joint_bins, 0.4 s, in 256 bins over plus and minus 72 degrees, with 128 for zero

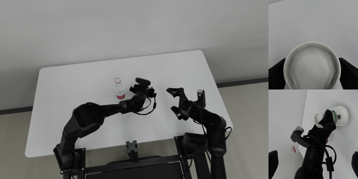R joints -13 29 -30 45 58 39, 171 -213 263, 71 45 -54, -51 -20 -84, 98. L joints -65 123 -81 77 33 -100, 334 -120 102, 71 -30 -63, -40 -92 -1, 64. Camera -108 -25 940, 46 -3 -89, -11 -99 -2

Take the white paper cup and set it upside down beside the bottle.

128 128 128 128 128 128 255 127 125 130 127 129 129 236
